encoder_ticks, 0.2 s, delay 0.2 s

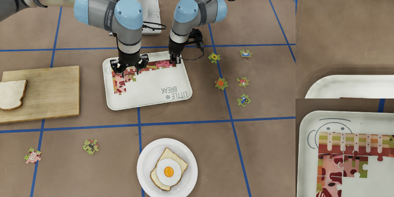R joints 28 -42 94 -102 108 -120, 420 -39 118, 0 -1 -100, -16 99 -1, 56. L joints -20 -114 -104 -96 -103 -174, 303 163 17, 0 0 -100, 99 11 0, 0. Camera 852 -40 828, -41 8 -91, 8 100 5
2371,1568,3113,886,3276,679,56,1817,749,865,956,871,73,0

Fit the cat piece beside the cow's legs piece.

2478,1639,2858,1036,3340,357,56,1816,750,866,958,870,74,0
